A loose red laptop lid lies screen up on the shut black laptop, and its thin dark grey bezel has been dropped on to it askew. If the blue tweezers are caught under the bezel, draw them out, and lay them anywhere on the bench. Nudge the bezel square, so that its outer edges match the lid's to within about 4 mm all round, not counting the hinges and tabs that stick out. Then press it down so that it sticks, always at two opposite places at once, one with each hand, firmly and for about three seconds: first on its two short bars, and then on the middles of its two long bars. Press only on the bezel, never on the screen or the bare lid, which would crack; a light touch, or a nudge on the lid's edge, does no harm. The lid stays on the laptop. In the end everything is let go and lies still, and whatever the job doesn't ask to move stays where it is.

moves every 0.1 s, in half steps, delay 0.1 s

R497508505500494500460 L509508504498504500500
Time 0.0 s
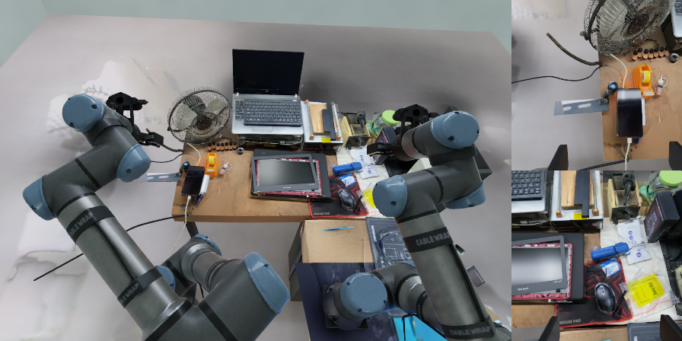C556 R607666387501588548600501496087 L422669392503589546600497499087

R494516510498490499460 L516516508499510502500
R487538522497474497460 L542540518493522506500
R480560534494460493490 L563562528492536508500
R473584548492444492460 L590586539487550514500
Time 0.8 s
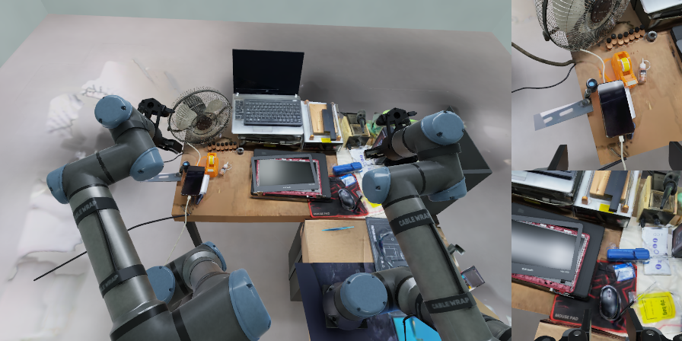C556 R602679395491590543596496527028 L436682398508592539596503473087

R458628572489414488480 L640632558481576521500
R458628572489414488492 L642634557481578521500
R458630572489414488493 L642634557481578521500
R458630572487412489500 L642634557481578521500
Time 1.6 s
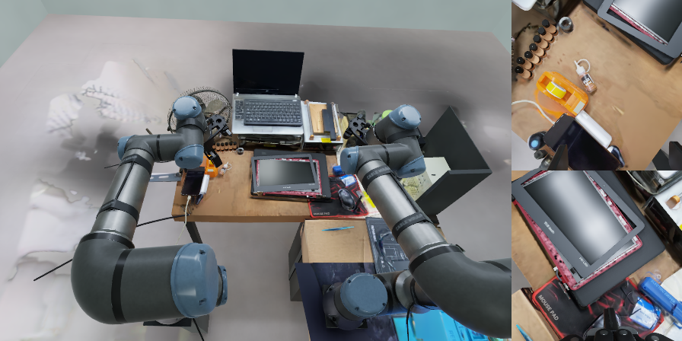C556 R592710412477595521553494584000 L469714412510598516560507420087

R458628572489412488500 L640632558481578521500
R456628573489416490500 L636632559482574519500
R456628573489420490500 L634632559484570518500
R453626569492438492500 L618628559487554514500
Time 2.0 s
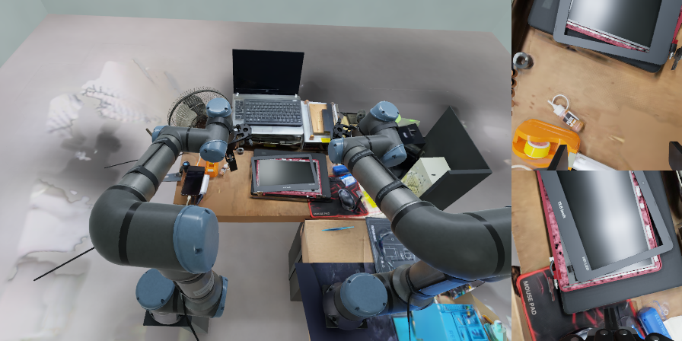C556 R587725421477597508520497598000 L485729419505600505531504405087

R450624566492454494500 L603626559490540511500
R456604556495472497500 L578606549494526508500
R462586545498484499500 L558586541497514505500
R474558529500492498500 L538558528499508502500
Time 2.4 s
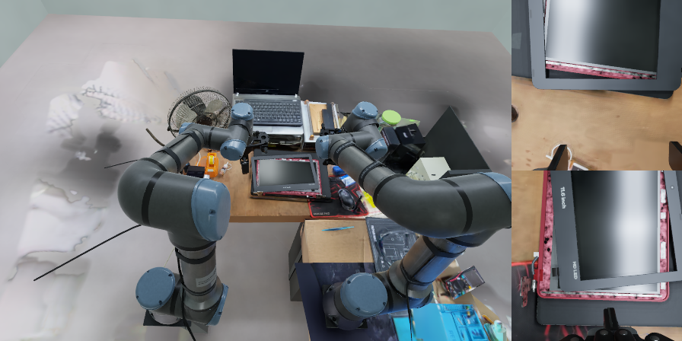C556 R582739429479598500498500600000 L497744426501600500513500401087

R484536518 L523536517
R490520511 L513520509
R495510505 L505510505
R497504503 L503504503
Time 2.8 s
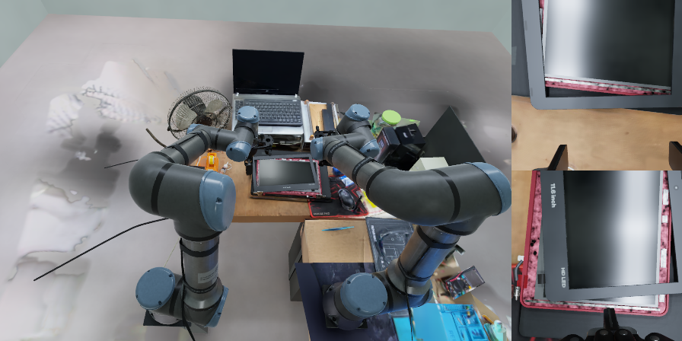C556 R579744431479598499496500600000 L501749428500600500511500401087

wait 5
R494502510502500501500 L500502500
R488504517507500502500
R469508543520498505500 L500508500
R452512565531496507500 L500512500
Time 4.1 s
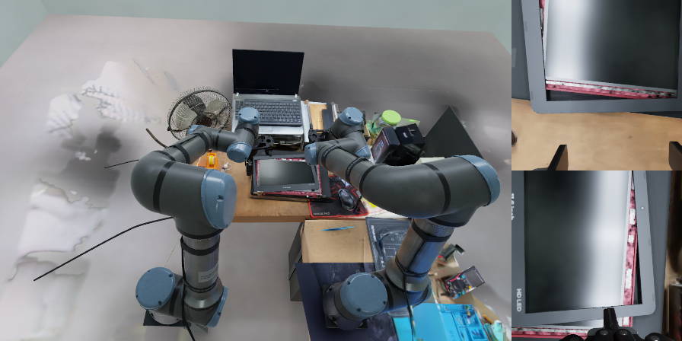C556 R571747443476596516494482598000 L501751429500600500510500401087

R404534627558490510500 L500534500
R413540614554492509500 L500540500
R437552579539494507500 L502552500
R459564549526496506500 L502564500
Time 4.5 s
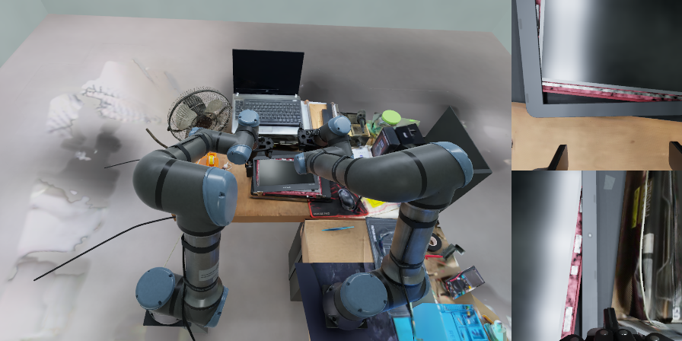C556 R560751459471588537491459591000 L501755429500600500510500401087

R477562524515498502500 L504562499
R488558509509500502500 L503558497
R496544499 L506544499
R498532492 L508532498
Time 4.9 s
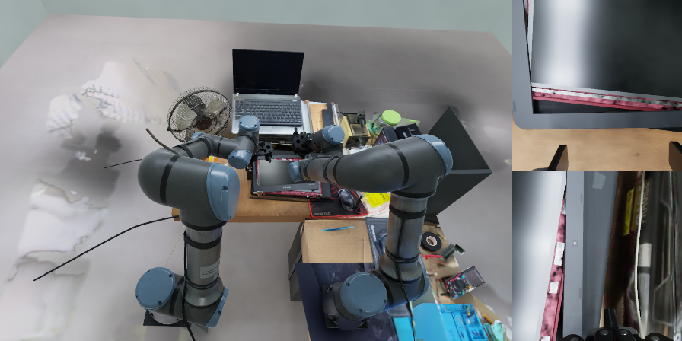C556 R556758464469584545491451587000 L502762430500600500510500401087

R503520487 L510520500
R506512484 L512512499500502500500
R512508483500504500500 L515508501500504500500
R516504482500506500500 L515504501500506500500
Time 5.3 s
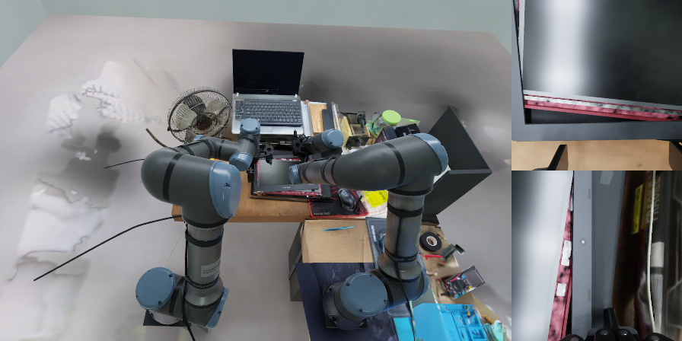C556 R556760463469584545491450586000 L503765430500600500510500401087

R520502483500508500500 L515502502500508500500
R523498484500510500500 L513500503500510500500
R525498484500510500500 L513500503500510500500
R527498483500510500500 L513500503500510500500
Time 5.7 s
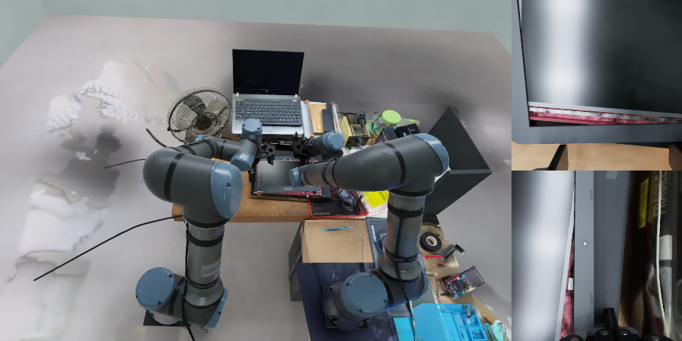C556 R558761461470584546494450586000 L505765430500600500507500400087

R527498483500510500500 L513500501500510500500
R527498483500510500500 L513500501500510500500
R525496485500510500500 L513500501500510500500
R523496486500510500500 L511500501500510500500
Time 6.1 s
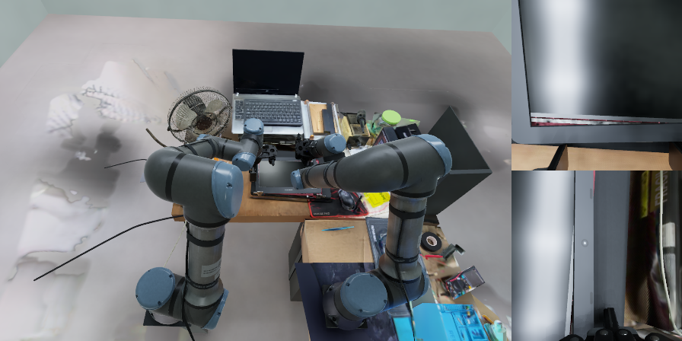C556 R561761459472584547497450587000 L506765430500600500503500400087

R520496489500508500500 L509500502498508500500
R514496490 L506500500
R511498493 L504500501
R507498496
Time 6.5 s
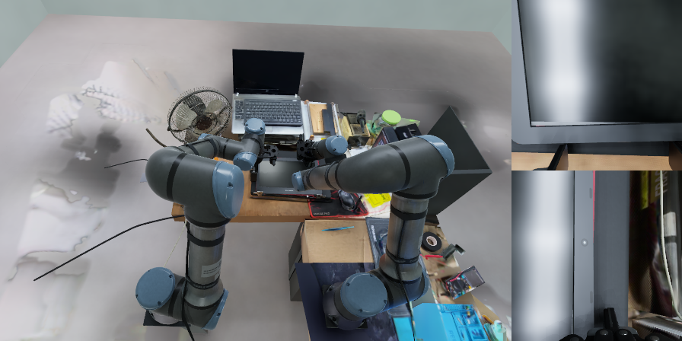C556 R563761457474584548500450587000 L507765431500600500500500400087

R505498497
R504498499
R504496499
R502496500
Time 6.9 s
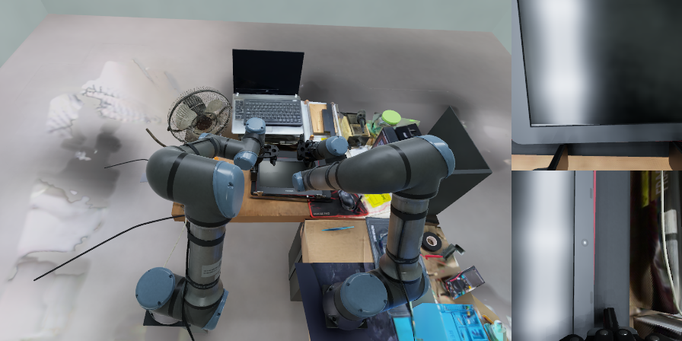C556 R563761457474584548500450587000 L508765431500600500499500400087

hold
hold
hold
hold
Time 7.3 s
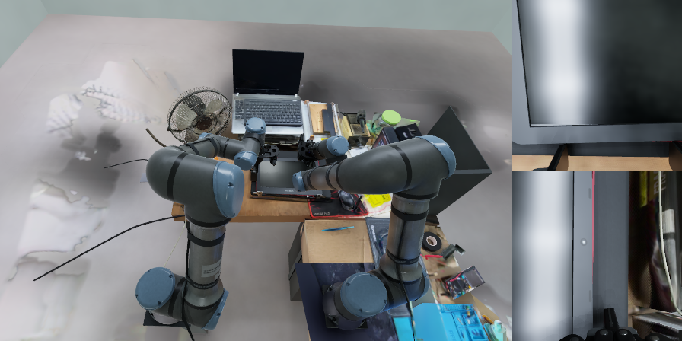C556 R563761457474584548501450587000 L508765431500600500499500400087

hold
hold
hold
L500500500502502500500
L500500500502504500500
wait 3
L500498500500502500500
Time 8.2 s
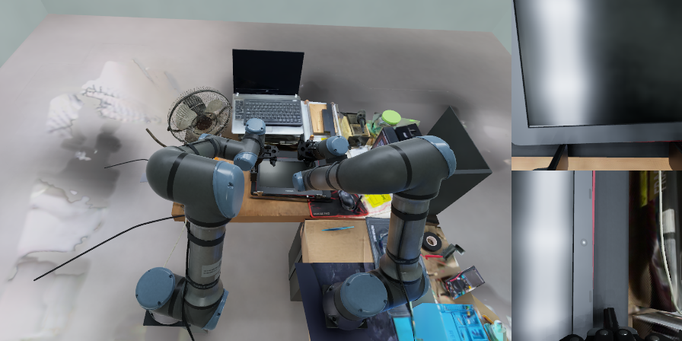C556 R563761457474584548501450587000 L508765430500600500498500400087

R500486502 L496484499
R500474506 L494472500
R504456501496500499500 L492456500500500498460
R509442496492500500500 L492442500499500496460
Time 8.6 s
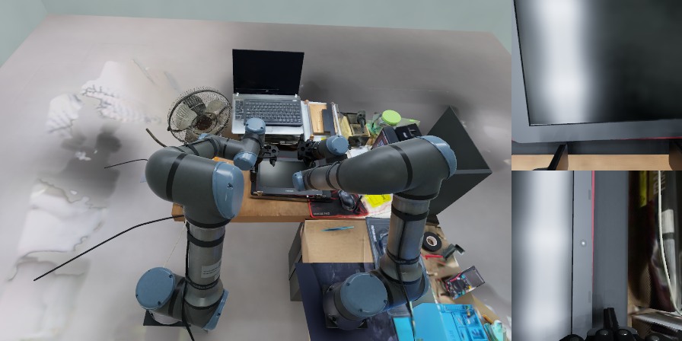C556 R563760457474584548501451587000 L507764430500600500497500400087

R524446465479502497500 L502442500500500490460
R536452437467502498500 L512446499499500486490
R549464407454502497500 L522452499500498482460
R558470387445502495500 L530458497499498478460
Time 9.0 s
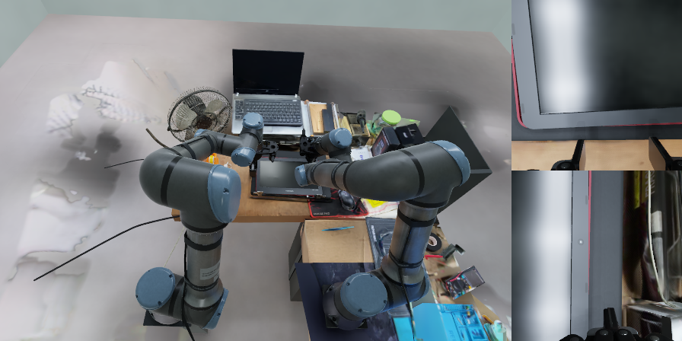C556 R566754454475588542501457590000 L507757430503600500496500400053

R562476377441502496500 L533462498498498476460
R563478373439504497500 L534464496498498476460
R558480385446504497500 L532470496499498478463
R551482397451504496500 L528474495499498480478
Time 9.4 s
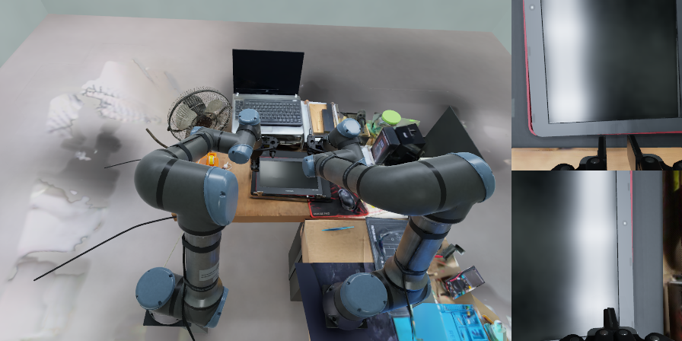C556 R573752440478595520501480598000 L511752430513599500497500400016

R538486420462502497500 L522480497499498486490
R528488439473500499500 L516486498500498490493
R519492460483500498500 L510492500499498494500
R511494477490500500500 L506496499
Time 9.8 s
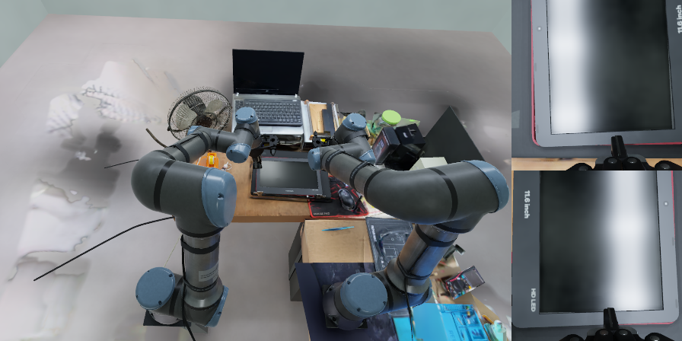C556 R578750430479598503502497600000 L514750430519598500497500400000

R505494488
R503496495
R501496498
hold
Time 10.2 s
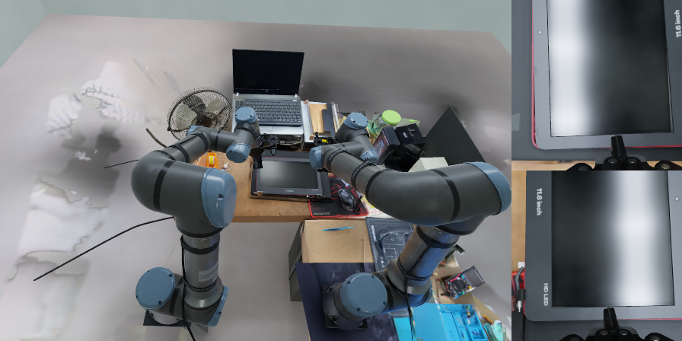C556 R579750428479598500502500600000 L515749429520598499497500400000

hold
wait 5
R498502509504500499500 L502502493500500498500
R496502516508500500500 L505502486
R491504537518500500500 L514504464500500494500
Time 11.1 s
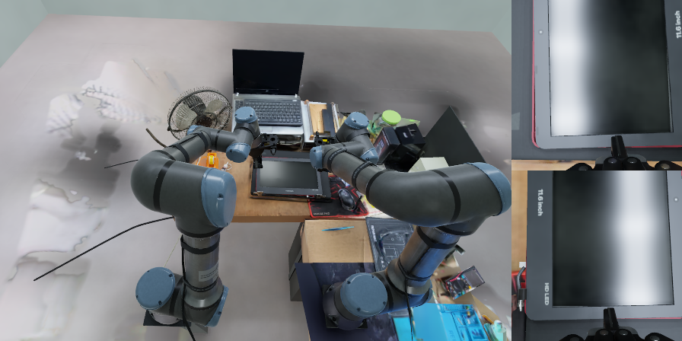C556 R579749428479598501502500600000 L515749429521598499498500400000

R487506555527500501500 L521504445501500489500
R482508579538500503500 L532504420501500485500
R477510596546498503500 L541506401500502484500
R474510610550498504500 L546506388500502482500
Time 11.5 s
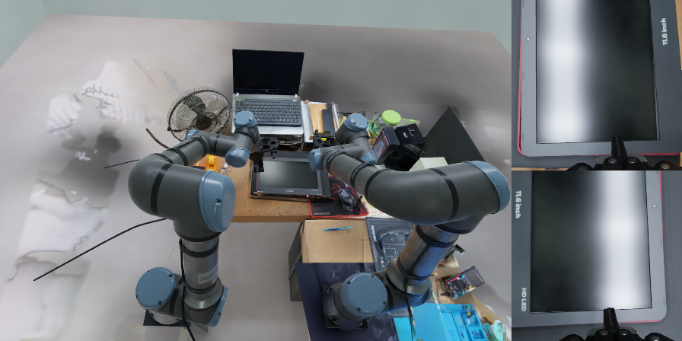C556 R578749434478597511502489599000 L517750424524597499498500400000

R472510618554498503500 L549506381500502482500
R472512618554498503500 L548508379500500482500
R473514616555498505500 L549510381500500482500
R478530592546500503500 L539526402500500484500
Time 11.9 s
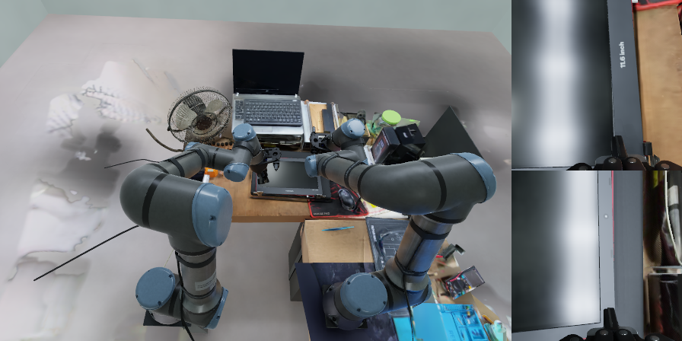C556 R574750448476592532502467595000 L522751410531595499498500400000

R482546570536500503500 L531542424501500487500
R490556542523500501500 L519552452500500492500
R493562522513500501500 L512558472
R498556507506500500500 L507554488
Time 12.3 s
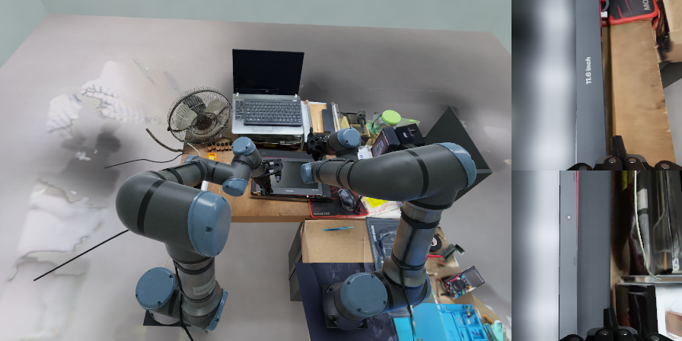C556 R572753457475585546502453588000 L526754401536593499498500400000

R498548499 L503546495
R498536492 L503532503
R500524490 L502522508
R500516490 L500512508
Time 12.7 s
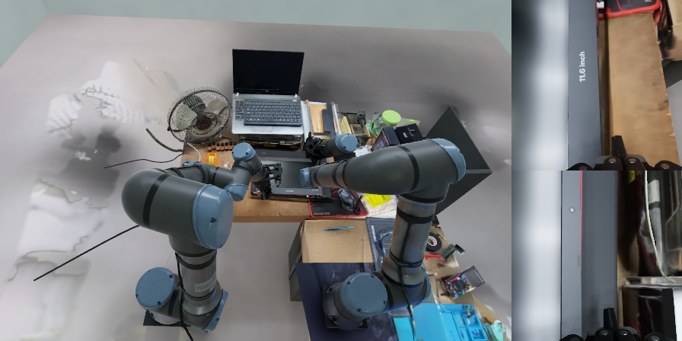C556 R572759459475584549502450587000 L527760400537593499498500400000

R500512490 L500508508
R500508492 L498504509
R500508494 L500502506
R500506494 L499502504
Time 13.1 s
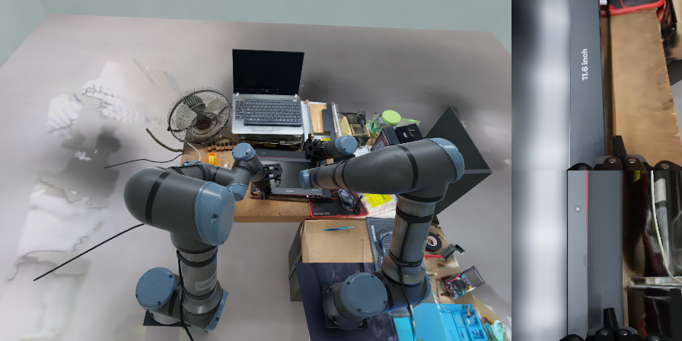C556 R572760458475584549502450587000 L527761401537593499498500400000

R501506496
R499504496
R500504498
hold
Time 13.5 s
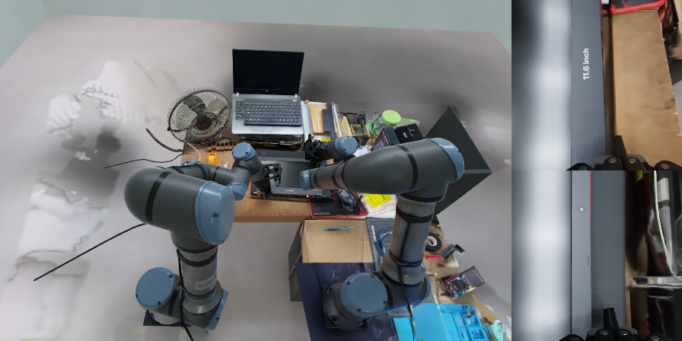C556 R572760457475584548502450587000 L527761401537593499498500400000

hold
hold
hold
hold
hold
hold
hold
hold
R500498500 L500500502
hold
R500498498
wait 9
R502502500
R501502498 L500498498
hold
hold
hold
hold
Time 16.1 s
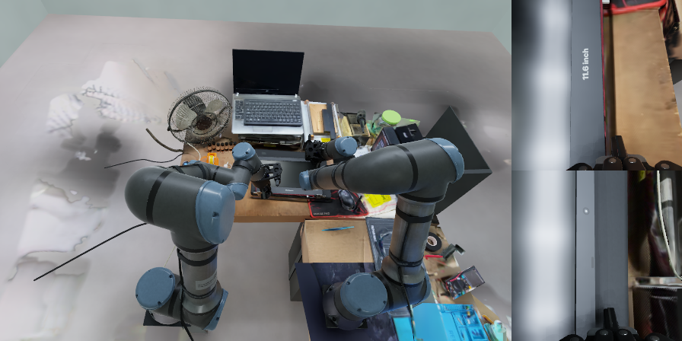C556 R572761456475584548502451587000 L527761401537593499498500400000

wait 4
R500492502 L500494498
R499484504 L501486496
R501464504498500499500 L499466496
R501446506 L497450497
R507444480483500498500 L487446522501500506500
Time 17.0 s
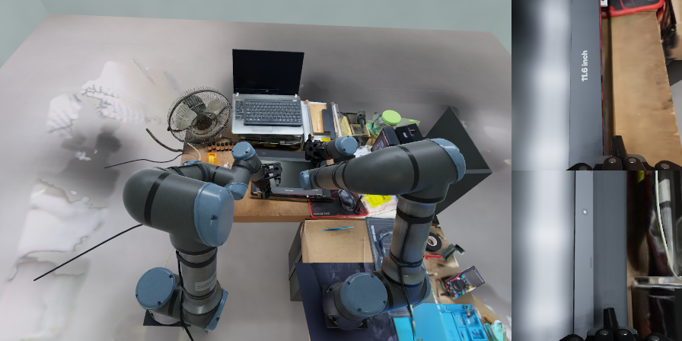C556 R572759456475584548502451587000 L526759401537593499498500400000

R514446455472500497500 L477448549500500510500
R521456420458500496500 L464458581501500514500
R525466395448502497500 L456466606500500518500
R527472378441502496500 L452474621501500520500
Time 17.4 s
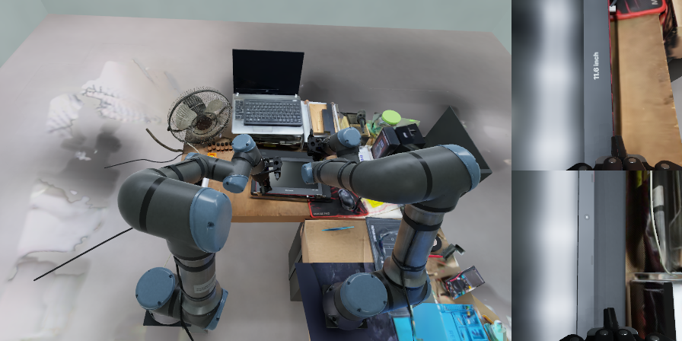C556 R573753452476589539501460592000 L524753405534594499498500400000

R529476369437502495500 L449480628501500520500
R527478378441502496500 L451484619501500520500
R524480389448502497500 L457486608500502518500
R520484415458502498500 L465490583499502515500
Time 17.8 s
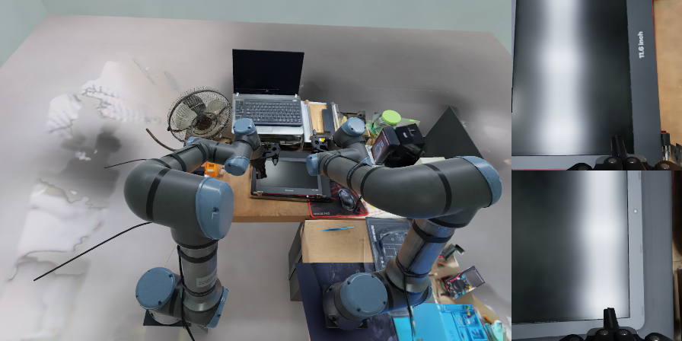C556 R577751437478596516502484599000 L518750420526597500498500400000

R513486437469502499500 L475492564500502510500
R508490459481500499500 L483496541500500506500
R504494476489500499500 L490500525
R501496489 L493500514
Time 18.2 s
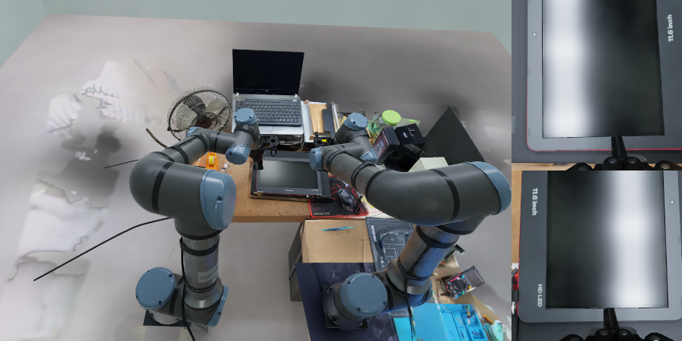C556 R579750428479598502502498600000 L515749428521598500498500400000

R501496496 L496502507
L499502504
L499502502
hold
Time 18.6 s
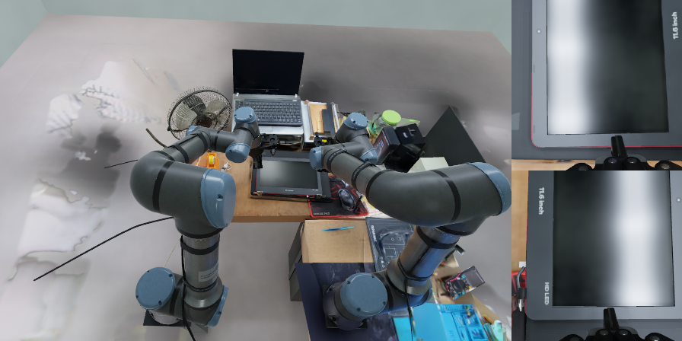C556 R579749427480598500502500600000 L515749429521598500498500400000

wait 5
R500508500 L502508500
R500516500 L502514500
R500534500 L502534500
R502554500 L502550500
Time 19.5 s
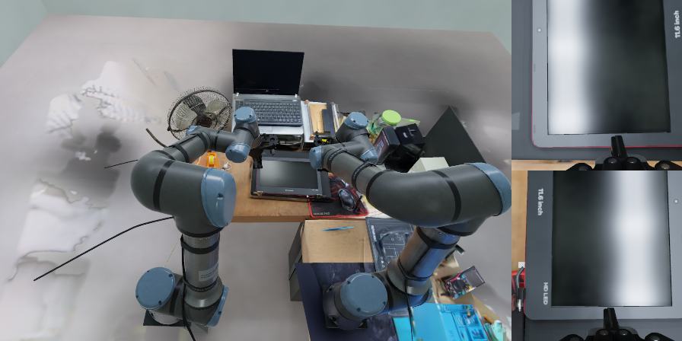C556 R579749428480598501502499600000 L514750429521598499498500400000

R502562500 L501556498
R502562500498498500500 L503556497
R501552498 L503546497
R501540498 L503536497
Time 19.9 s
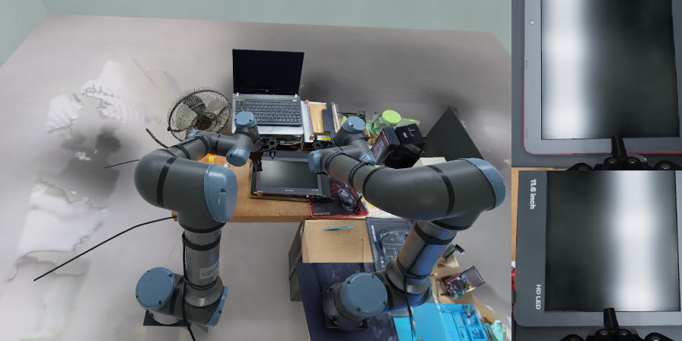C556 R579755428480598501502499600000 L514756429521598499498500400000

R501528498 L501524498
R501520498 L501518498
R501514498 L501512498
R501512498 L501508498
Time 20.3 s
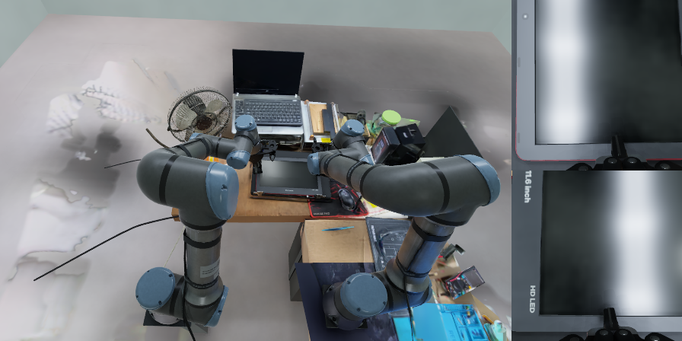C556 R579759428479598501501500600000 L515759429521598499498500400000

R501510498 L502506500
R501508498
R501506498
R501506498
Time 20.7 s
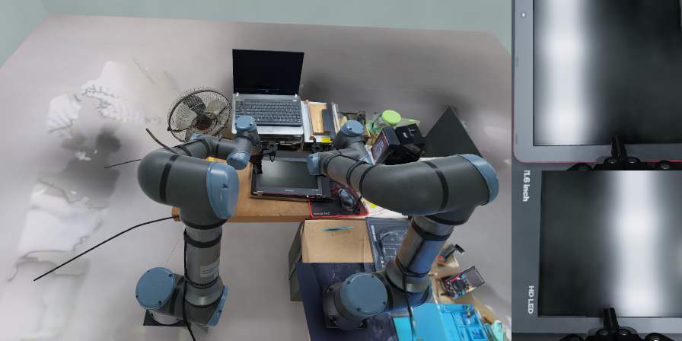C556 R579759428479598501501500600000 L515760429521598499498500400000

R501504498
R501504498
hold
hold
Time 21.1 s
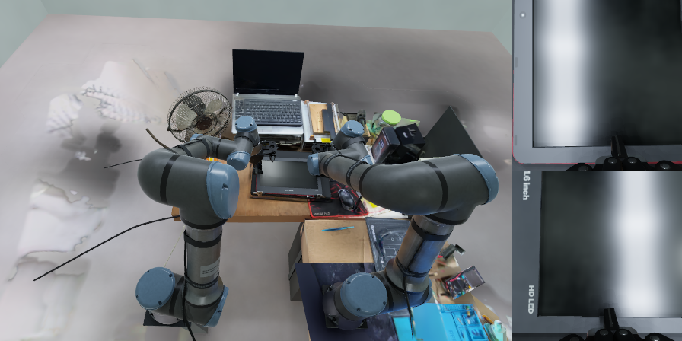C556 R579760428479598500501500600000 L515760429521598499498500400000

hold
hold
hold
hold
hold
hold
R500500500 L500500500
hold
L500502500
R500502500
hold
hold
hold
hold
hold
hold
hold
hold
hold
R500502500 L500502500
hold
hold
hold
hold
L500502500
L500504500
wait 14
R500502498 L500504498
L500504498
R500504498 L500504498
L500504498
L500504498
L500504498
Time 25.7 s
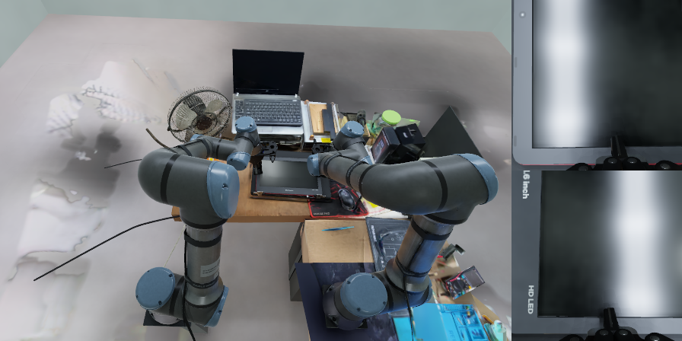C556 R579760428479598500501500600000 L515761430521598500498500400000

L500504498
L500504498
L500504498
L500504498
L500504498
L500504498
L500504498
L500504498
L500504498
L500504498
L500504498
L500504498
L500504498
L500504498
L500504498
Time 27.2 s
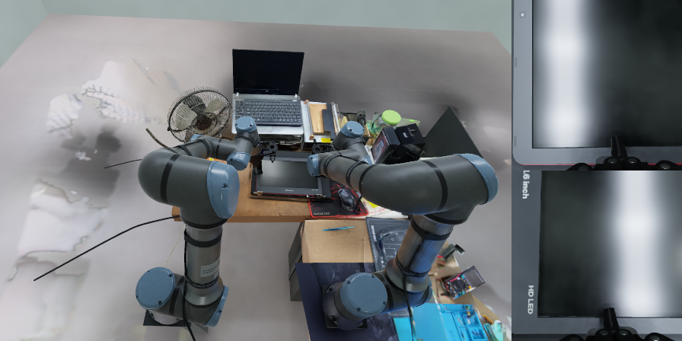C556 R579761428479598500501500600000 L515761430521598500498500400000

L500504498
L500504498
L500504498
L500504498
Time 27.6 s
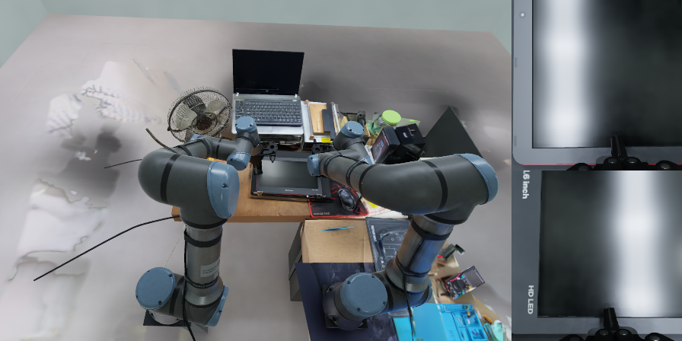C556 R579761428479598500501500600000 L515761430521598500498500400000

L500504498
L500504498
L500504498
L500504498
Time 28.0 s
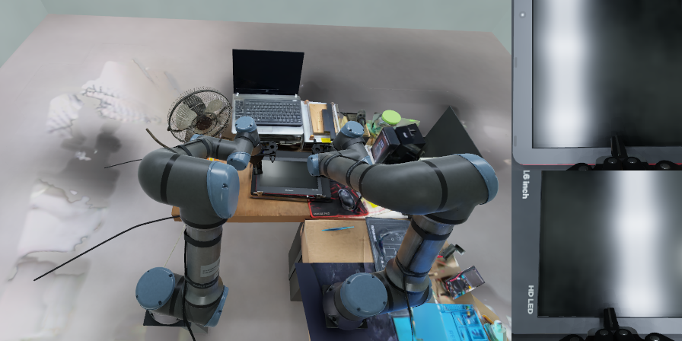C556 R579761428479598500501500600000 L515761430521598500498500400000

L499504496
L499504496
L499504496
L500504498
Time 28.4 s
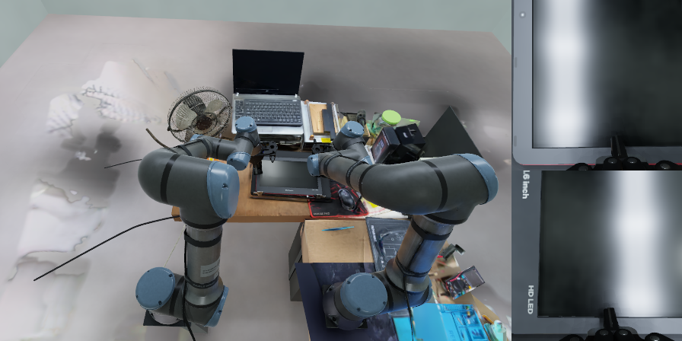C556 R579761428479598500501500600000 L515761430521598500498500400000

L500504498
L500504498
L500504498
L499504496
